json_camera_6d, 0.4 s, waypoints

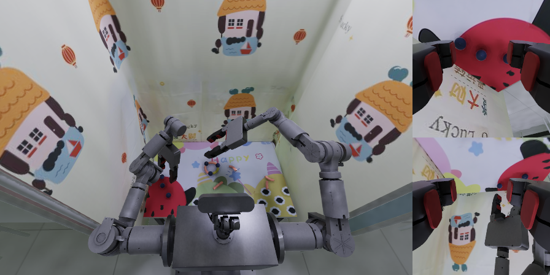R 18 64 1098, -67 41 62, -13 76 -64, 106. L -268 252 1165, -17 75 64, 66 56 -49, 106. Camera 1162, 0 -65 -76
{"right": {"position": [0.018, 0.064, 1.098], "rotation": [0.733, 0.506, 0.455, -0.129, 0.760, -0.637], "gripper": 0.106}, "left": {"position": [-0.268, 0.252, 1.165], "rotation": [0.727, -0.338, 0.597, 0.664, 0.565, -0.490], "gripper": 0.106}}

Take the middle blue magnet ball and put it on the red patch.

{"right": {"position": [0.016, 0.067, 1.099], "rotation": [0.737, 0.504, 0.450, -0.129, 0.759, -0.638], "gripper": 0.106}, "left": {"position": [-0.309, 0.250, 1.206], "rotation": [0.582, -0.470, 0.664, 0.807, 0.440, -0.395], "gripper": 0.106}}
